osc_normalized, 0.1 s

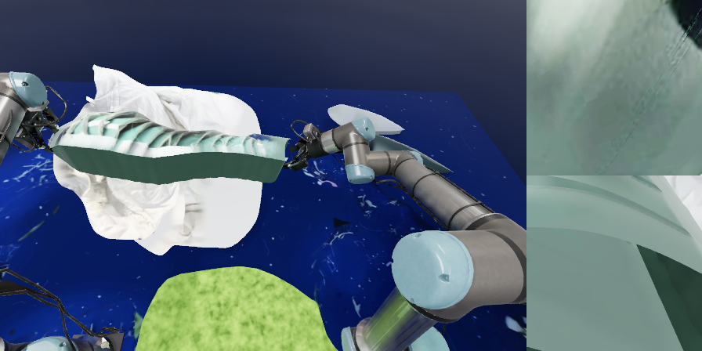R 608 -158 239, 20 66 -73, 94 -35 -5, 87. L 596 623 331, -2 -14 -99, -100 7 1, 64. Camera 3 1 996, 57 -7 -82, -4 -100 6

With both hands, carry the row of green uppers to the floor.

[-0.006, -0.039, 0.043, -0.016, -0.001, 0.001, -0.99, -0.005, -0.036, 0.000, -0.015, 0.001, 0.002, 0.44]
